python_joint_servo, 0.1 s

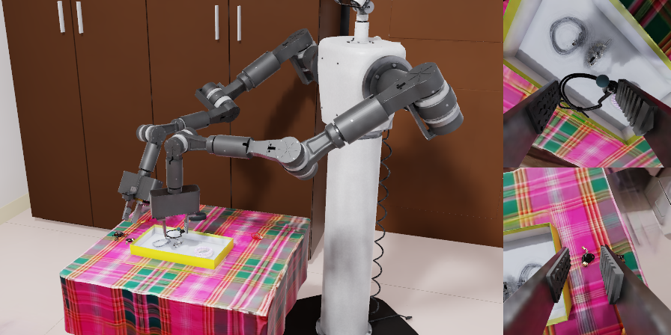R joints -32 94 55 -33 36 57 -17, 768 -63 82, 42 31 -85, 59 -81 0, 31. L joints -145 -106 147 -40 -42 81 45, 651 70 80, 0 -14 -99, -100 1 0, 59. Camera 989 1678 878, -32 -88 -34, -94 34 0
right.servo_j([-0.550, 1.649, 0.966, -0.576, 0.624, 0.992, -0.301])
right.gripper.move(0.031)
left.servo_j([-2.524, -1.850, 2.558, -0.692, -0.735, 1.413, 0.782])
left.gripper.move(0.059)

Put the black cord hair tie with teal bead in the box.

left.servo_j([-2.516, -1.864, 2.559, -0.647, -0.731, 1.385, 0.810])
left.gripper.move(0.054)
